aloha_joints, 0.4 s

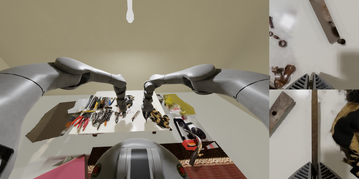R joints 43 -13 -127 -57 171 -52 -48, 504 -83 54, -7 0 -100, 9 -100 0, 9. L joints -47 20 126 -74 -86 58 -19, 518 130 48, -1 -1 -100, -86 -52 1, 6. Base. Camera 39 25 677, 84 0 -54, 0 -100 0
[-0.817, 0.347, 2.196, -1.298, -1.502, 1.011, -0.329, 0.05, 0.743, -0.236, -2.212, -0.998, 2.988, -0.899, -0.838, 0.07, 0.000, 0.000, 0.000]

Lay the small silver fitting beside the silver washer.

[-0.763, 0.328, 2.196, -1.263, -1.506, 0.992, -0.291, 0.00, 0.576, -0.108, -2.131, -0.609, 2.959, -1.078, -0.852, 0.00, 0.000, 0.000, 0.000]
